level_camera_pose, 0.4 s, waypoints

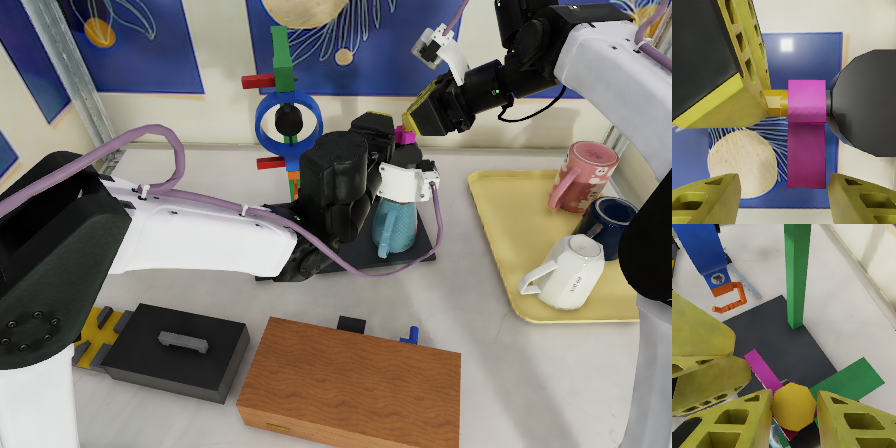R 106 336 549, -76 56 31, 38 1 92, 21. L 60 354 526, 35 0 94, -1 100 0, 44. Camera 606, -1 71 70, 100 1 0
R527584387424556531538501592021 L515588381535500594499600500044

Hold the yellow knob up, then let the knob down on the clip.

R527584387424557531538501592008 L513591376533501594499600499044
